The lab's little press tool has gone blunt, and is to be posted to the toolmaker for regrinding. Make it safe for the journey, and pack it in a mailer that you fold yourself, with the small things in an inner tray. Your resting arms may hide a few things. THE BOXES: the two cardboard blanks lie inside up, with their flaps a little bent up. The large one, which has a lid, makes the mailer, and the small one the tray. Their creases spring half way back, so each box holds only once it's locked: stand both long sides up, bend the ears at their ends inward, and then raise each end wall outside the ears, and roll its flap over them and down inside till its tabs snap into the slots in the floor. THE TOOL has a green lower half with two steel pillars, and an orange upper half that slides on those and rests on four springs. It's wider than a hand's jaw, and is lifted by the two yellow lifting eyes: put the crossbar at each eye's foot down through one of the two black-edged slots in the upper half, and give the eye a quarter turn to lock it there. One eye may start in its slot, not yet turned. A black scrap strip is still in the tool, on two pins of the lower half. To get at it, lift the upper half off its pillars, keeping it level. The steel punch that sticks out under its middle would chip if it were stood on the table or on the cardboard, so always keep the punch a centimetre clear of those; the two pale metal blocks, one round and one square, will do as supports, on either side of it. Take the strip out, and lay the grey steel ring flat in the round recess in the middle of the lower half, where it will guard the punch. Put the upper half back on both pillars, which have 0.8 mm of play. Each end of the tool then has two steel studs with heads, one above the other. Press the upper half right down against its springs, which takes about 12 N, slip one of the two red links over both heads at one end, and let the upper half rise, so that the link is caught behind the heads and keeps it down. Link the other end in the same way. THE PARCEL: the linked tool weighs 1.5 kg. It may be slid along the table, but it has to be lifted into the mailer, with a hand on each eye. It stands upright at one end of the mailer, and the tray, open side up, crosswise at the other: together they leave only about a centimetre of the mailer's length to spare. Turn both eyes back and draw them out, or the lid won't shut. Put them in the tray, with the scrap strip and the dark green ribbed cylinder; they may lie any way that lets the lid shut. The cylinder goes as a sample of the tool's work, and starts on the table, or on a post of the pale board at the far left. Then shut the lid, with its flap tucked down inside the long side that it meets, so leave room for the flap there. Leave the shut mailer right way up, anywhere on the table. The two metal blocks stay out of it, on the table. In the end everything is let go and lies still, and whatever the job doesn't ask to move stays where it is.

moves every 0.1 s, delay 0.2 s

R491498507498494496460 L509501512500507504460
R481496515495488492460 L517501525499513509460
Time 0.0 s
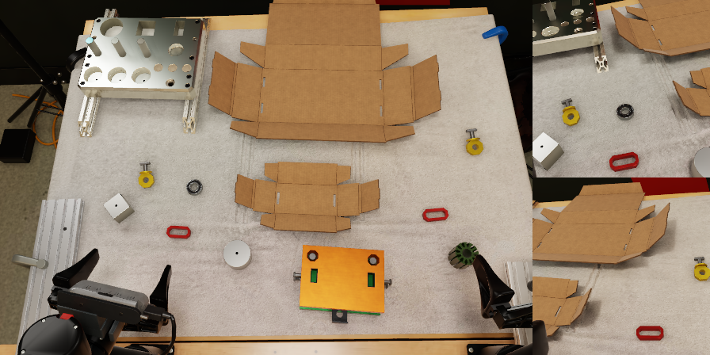C568 R568651282480541589598512517100 L439654281517548586598505479100

R483496514496489492460 L515501523499512508460
R479492517497487492460 L521503526500515509462
R476492521497485492460 L526505528500518509475
R482492518498489493464 L521505523500514507490
R477494519499486494480 L524507523500516508500
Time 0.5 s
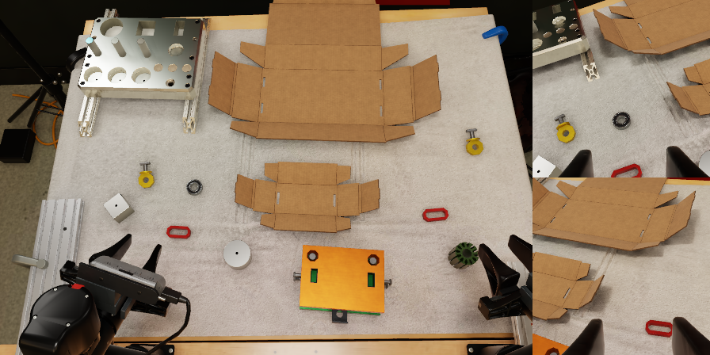C568 R562652286473550582596505529029 L443655289522551583593515466034

R475495523498485493500 L528510525500518509500
R479496519499488494500 L524509520500515507500
R476498521499485494500 L526512520501516507500
R473500524498484494500 L529515521501518508500
R477499520499486495500 L525513516501515506500
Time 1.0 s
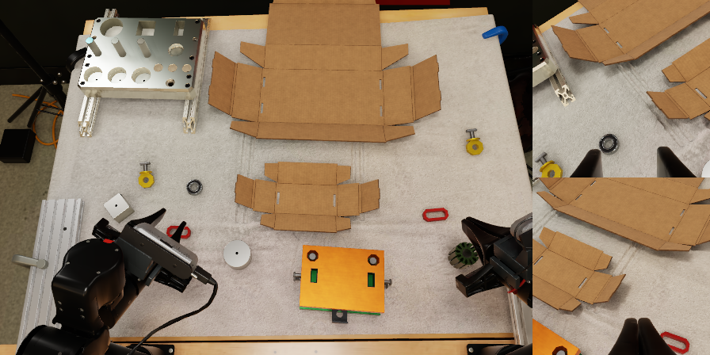C568 R554653293464558573589498545000 L452659298531555577582525448028

R475501522499485495500 L528516515502517506500
R473504524499483495500 L531518516502518507500
R476504521499486496500 L527516513502516506500
R475507522500485496500 L528519511502516506500
R472510524500483496500 L530522510502518507500
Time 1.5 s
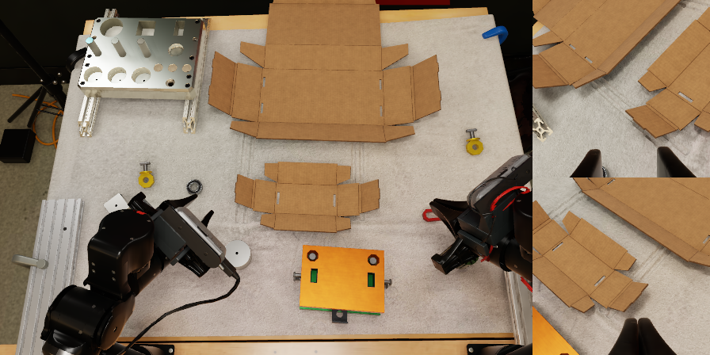C568 R545656300455565562578494563000 L462665305541559570566534433028

R475508521500485497500 L526520508502516506500
R474512521500484498500 L527522506502517506500
R473516523499483498500 L529526505502517506500
R475514521500485498500 L527523503502516505500
R474517521500484499500 L527524501503517504500
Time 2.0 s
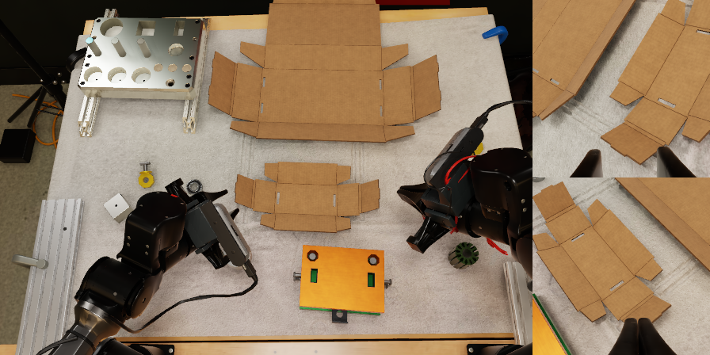C568 R535663308448571548563494577000 L471674309547563562547541422028

R473520521500483499500 L527526499503518505500
R475520519500484500500 L526526498502517504500
R475524518500484500500 L525527496502517505500
R474526518501483501500 L525528494503517504500
R474527517501483501500 L524528493503517504500
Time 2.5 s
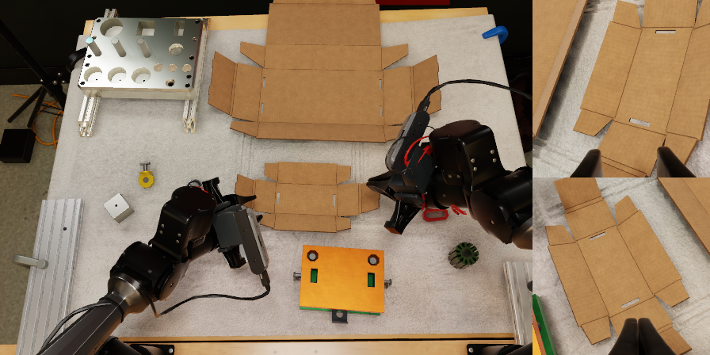C568 R526674315441574532544496590000 L481686310555566551524546415028

R475530515501484502500 L523529491503517504500
R476532514501484502500 L522529489503517504500
R477534513500484503500 L521530488503517504500
R479533511500484503500 L515520490502513502500
R481530508501486504500 L509510493501508500500
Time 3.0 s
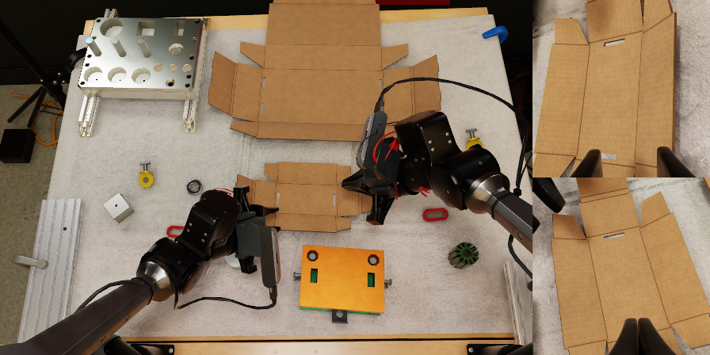C568 R518687319435574518526499597000 L489696308559569543504551414028

R484525506501488504500 L505503496500504499500
R486521505502490503500 L504502496
R488516505502492503500 L504503496
R491510505502494502500 L504503496
R493508504501497502500 L503502496
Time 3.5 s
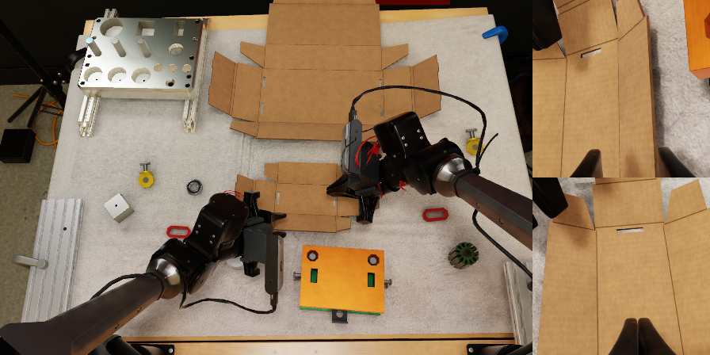C568 R513699321431572506510501600000 L491700307561569540496552415028

R495507504 L501501497
R496508503
R496509503
R497510502
R497510500
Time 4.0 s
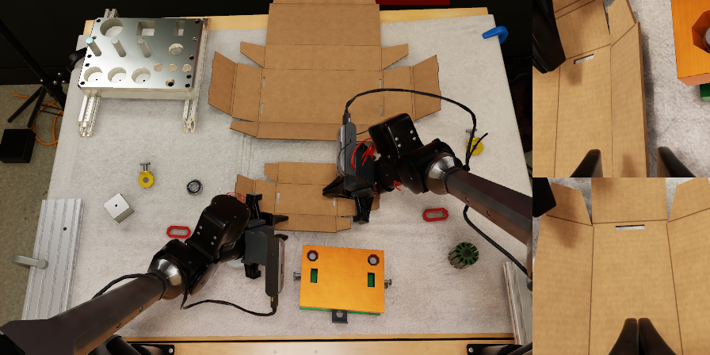C568 R511702322430572504507501600000 L492700306562569538495551414028

R498509499
R498507499
R498505498
R498503498
R499503498
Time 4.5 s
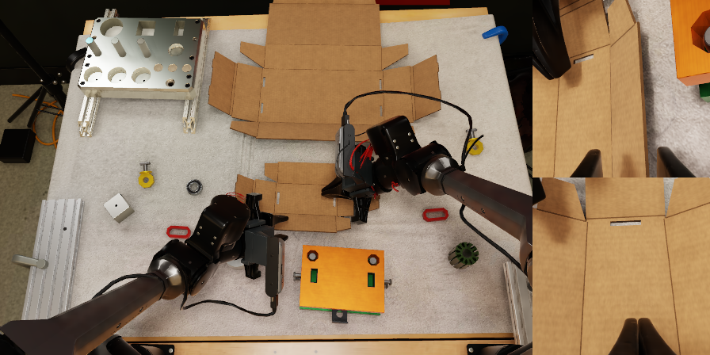C568 R511705323430571505507500600000 L492700306562569538495551414028

R499503498
R499503499
R499502499
hold
hold
hold
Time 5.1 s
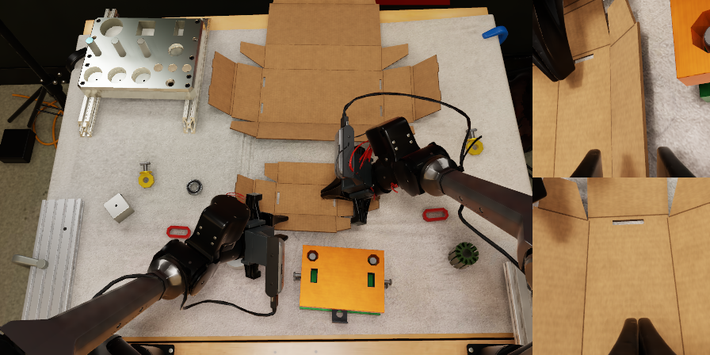C568 R510706322430571504506500600000 L492700306562569538495551414028

hold
R500504500 L506504500
R501507499501500500500 L512509500
R503512496499500499500 L515514503
R505515493498500498500 L515515507500500500500
R504511495 L510508509
R503507497 L506501508
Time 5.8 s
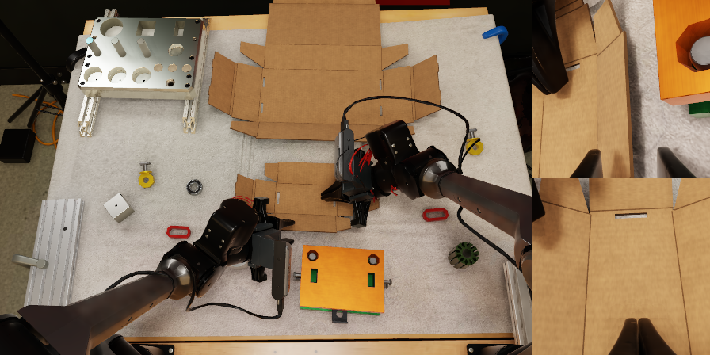C568 R511708321430571504506501600000 L495704304562569536494550414028

R503507497 L504497510
R503506497 L503498511
R503507497 L503499514501499500494
R503507497 L502499515501499500494
R503506497 L501498513501500500489
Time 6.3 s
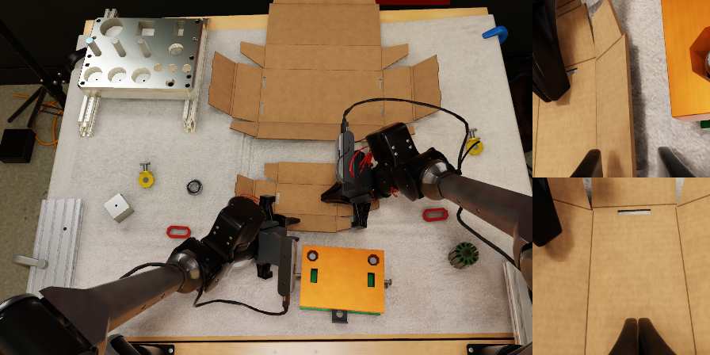C568 R511708321429571504506501600000 L497706306563569536494550414027

R503506497 L501496510501500500491
R503506497 L501496507501500500489
R503506497 L501495508501499500493
R503505497 L501494509502499500489
R503506497 L501495508501499500491
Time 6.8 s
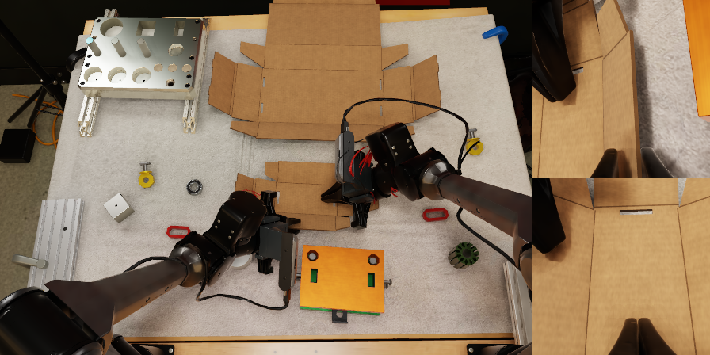C568 R511708321429571504506500600000 L497706308563569536493551414010

R503506497 L499500505
R503506497 L498503502
R501494500500500499500 L498502503490499502500
R498483504501500501500 L498500504483499502500
R504473503499500501540 L499499505477500503499
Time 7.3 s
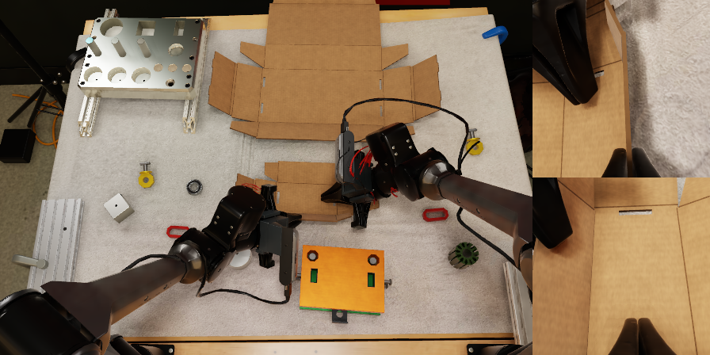C568 R511708321429571504506500600000 L498703311564568537494551414002

R509463503497500501540 L499499504475500503499
R509454507491500502540 L498499504474500503499
R507449512486500504540 L497499503474499503499
R500453516482500505540 L497500504475499503499
R496461517482500505539 L496500504477499503499
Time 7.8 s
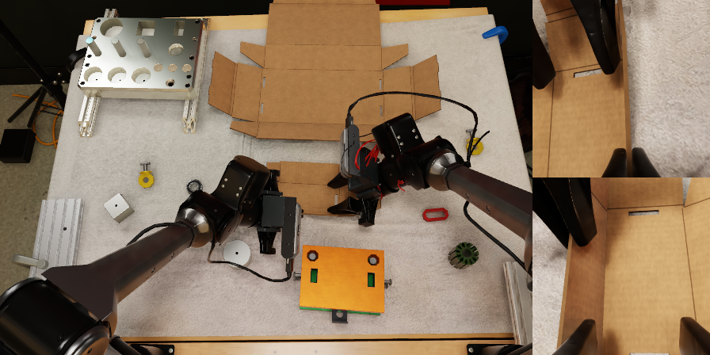C568 R514702320431573497506509599052 L499702312562577516492526404002

R494471515485500504523 L496501504481499502499
R494481515487500504508 L496501501488499502499
R494487515489501504500 L496502499494499502499
R494490515490501504500 L496502499497499501499
R495490514492501504500 L497502500
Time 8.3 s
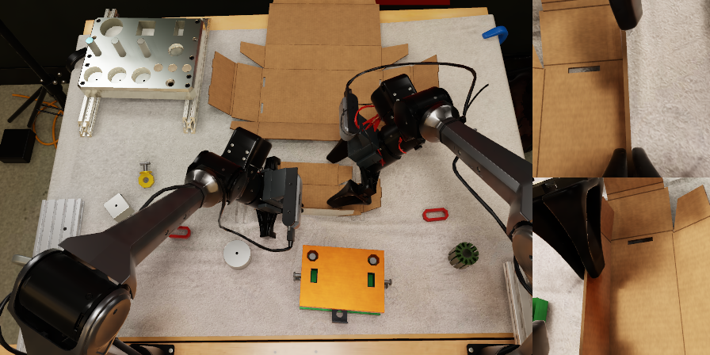C568 R513694325430569480506534594099 L499702314561579497493502400002

R496487511496501504500 L497502497
R498485509500501504500 L497501494
R498483509502501504500 L497501492
R498483509503501504500 L497502493
R498483509503501504500 L497503495
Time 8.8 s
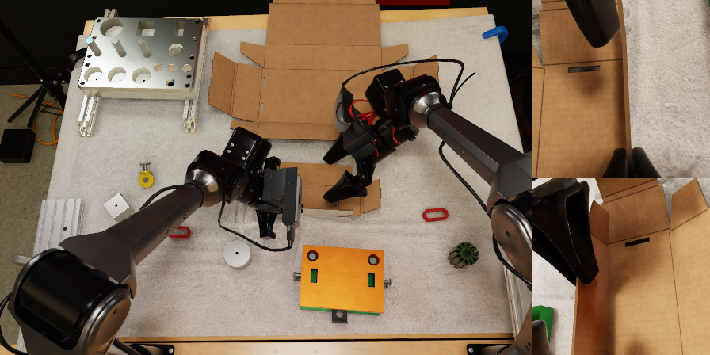C568 R512696326430566472506544589099 L498702313561580497493501400002

R498484509503501504500 L498502497
R499486507503501503500 L498501498
R499489504502500502500 L498500498
R500493502 L498500498
R500496501 L498500498
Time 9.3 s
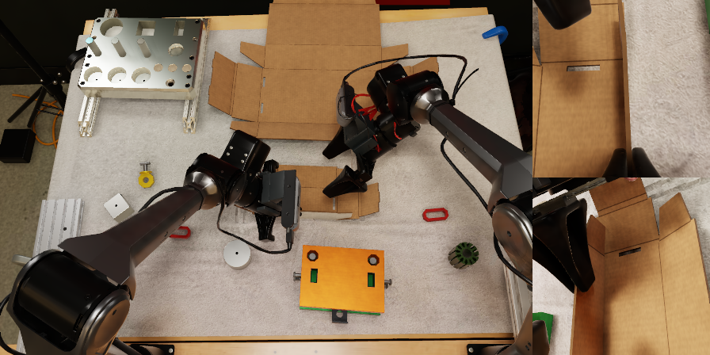C568 R511693328428564474506543590099 L498702313560580496494500400002

L498500498
L498501498
hold
hold
hold
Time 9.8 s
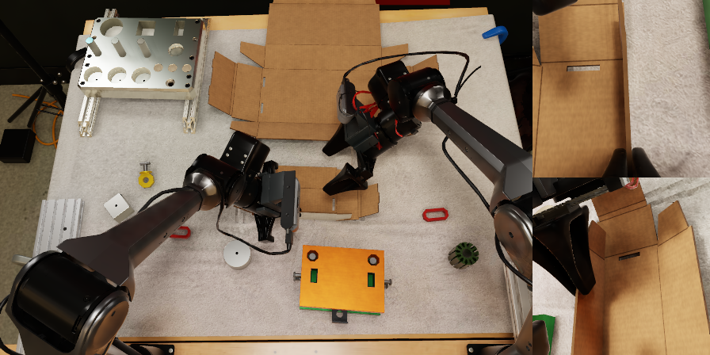C568 R511692329427564474505542590099 L498702312560580496494500400002

hold
R500511501
R500521501
R500528501
R500533499
R500526496
R500518494
R500511486
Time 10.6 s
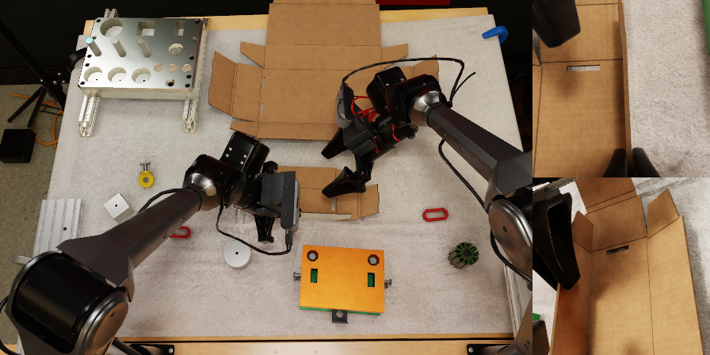C568 R511699329427564475505542591099 L498702312560580496494500400002

R499507478
R497505472502500499500
R496504471506500499500
R495507477510500499500
R496512480511500498500
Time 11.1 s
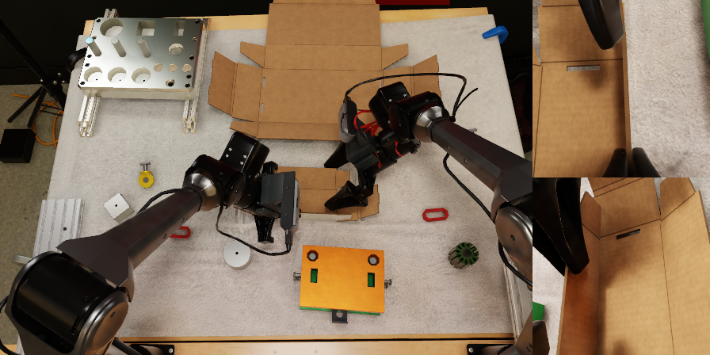C568 R512700324427564476506540591099 L498702312561579496494499400002

R497514483511500497500
R497515484512500497500
R498515487512500497500
R498516490512500497500
R498516492512500497500
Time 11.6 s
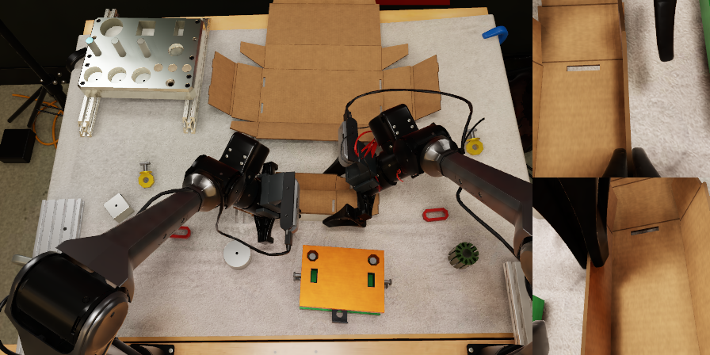C568 R511702318427567488505523597099 L498702312561579496494499400002

R499516493513501497500
R501514497512501497495
R502513500510501498495
R503512502507500498495
R503511500505500498495
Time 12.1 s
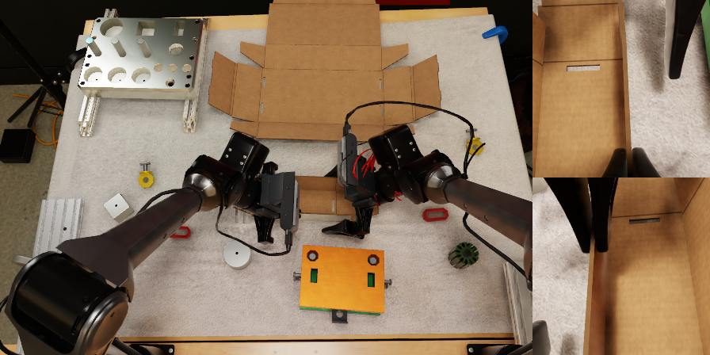C568 R511705317428569501506505600096 L498702312561579496494499400002

R503509502503500498495
R503508503501500498495
R503508504500500498495
R503508503499501498495
R502507501499501498495
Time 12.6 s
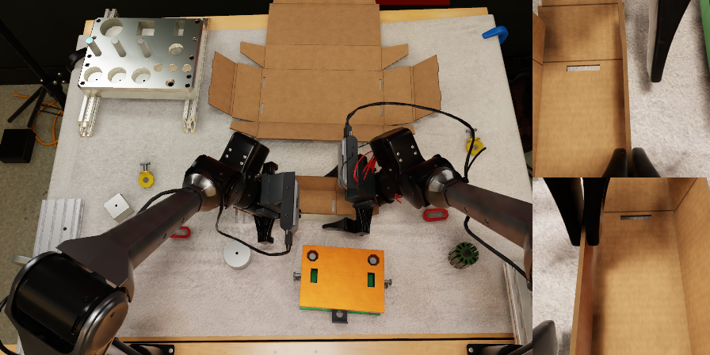C568 R511706318428569504505499600088 L498702312561579496494499400002

R502507500499501498495
R502507499499501498495
R502507499498501498495
R501508498498501498495
R501507498498501498495
